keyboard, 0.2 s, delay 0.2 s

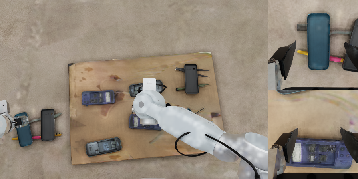R 48 1342 258, 0 99 14, 100 0 -1, 66. L -440 1307 198, -5 98 17, 96 0 26, 75. Camera 1391, 0 97 25, 100 0 0

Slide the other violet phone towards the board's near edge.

R> r2 s15 x1
